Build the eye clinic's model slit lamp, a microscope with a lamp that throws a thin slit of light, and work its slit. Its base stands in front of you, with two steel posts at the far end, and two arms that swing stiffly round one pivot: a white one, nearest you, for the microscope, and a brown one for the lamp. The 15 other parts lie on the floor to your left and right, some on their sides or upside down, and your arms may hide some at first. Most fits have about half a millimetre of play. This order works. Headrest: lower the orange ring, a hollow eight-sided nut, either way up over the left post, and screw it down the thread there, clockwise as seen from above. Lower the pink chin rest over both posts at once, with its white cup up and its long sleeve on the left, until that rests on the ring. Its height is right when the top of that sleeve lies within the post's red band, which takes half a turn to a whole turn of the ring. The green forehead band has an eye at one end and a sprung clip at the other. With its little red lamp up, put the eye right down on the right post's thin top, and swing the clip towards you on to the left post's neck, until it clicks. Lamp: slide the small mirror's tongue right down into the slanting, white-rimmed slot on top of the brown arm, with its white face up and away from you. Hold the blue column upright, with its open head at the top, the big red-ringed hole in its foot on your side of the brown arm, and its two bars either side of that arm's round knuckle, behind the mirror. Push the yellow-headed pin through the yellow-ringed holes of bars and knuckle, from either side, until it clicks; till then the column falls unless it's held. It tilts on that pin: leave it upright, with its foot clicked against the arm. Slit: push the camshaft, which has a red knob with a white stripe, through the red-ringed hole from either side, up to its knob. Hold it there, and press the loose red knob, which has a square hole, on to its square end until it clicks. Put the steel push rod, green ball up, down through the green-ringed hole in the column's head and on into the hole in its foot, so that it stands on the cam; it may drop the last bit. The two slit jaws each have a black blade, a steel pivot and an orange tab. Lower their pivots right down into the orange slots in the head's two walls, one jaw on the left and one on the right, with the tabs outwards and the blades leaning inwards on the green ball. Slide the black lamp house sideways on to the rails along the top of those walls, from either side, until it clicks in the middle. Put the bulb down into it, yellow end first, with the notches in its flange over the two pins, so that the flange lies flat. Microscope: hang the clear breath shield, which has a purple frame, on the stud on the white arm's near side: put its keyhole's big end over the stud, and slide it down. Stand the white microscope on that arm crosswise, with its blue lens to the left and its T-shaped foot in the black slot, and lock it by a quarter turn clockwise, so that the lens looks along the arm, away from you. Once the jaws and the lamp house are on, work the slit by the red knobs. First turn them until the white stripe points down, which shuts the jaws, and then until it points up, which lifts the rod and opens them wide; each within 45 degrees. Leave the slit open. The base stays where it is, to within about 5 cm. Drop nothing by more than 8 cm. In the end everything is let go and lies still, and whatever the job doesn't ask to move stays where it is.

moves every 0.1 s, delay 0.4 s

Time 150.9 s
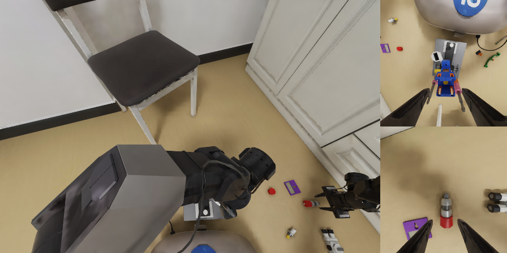C559 R647692262493600500504501400042 L515621272495597525403501477055

R502500499
hold
hold
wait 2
R496511499
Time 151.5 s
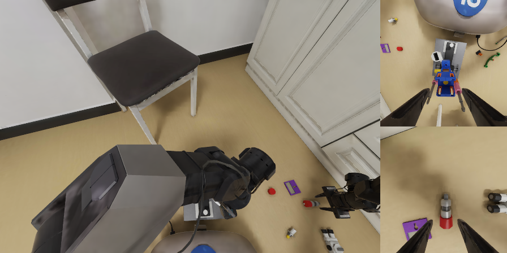C559 R647692261493600500503501400042 L515621272495597525403501477055

R492522498500500501500
R491525497
R492523497
R493521499
R494520498
R495514497
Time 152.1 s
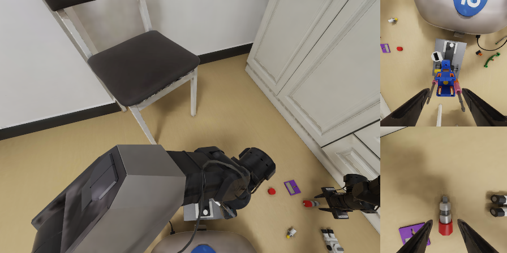C559 R648696261493600501502501400042 L515621272495597525403501477055

R497509497
R498504499
R498501501
R498500500500500500467
